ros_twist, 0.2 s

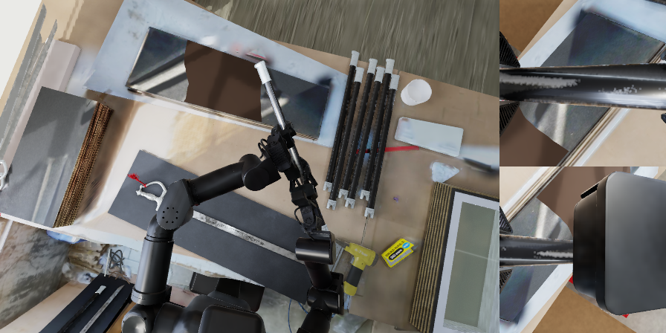R 603 -86 232, 84 40 -37, 53 -75 39, 32. L 713 11 267, 64 3 -77, -53 75 -41, 31. Camera 417 52 1190, 11 4 -99, 31 -95 0

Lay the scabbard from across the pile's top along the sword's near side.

right_twist: {linear: {x: -0.001, y: 0.001, z: -0.002}, angular: {x: 0.00, y: 0.00, z: 0.00}}
right_gripper: {position: 0.000}
left_twist: {linear: {x: 0.003, y: 0.005, z: 0.000}, angular: {x: 0.00, y: 0.01, z: 0.00}}
left_gripper: {position: 0.000}
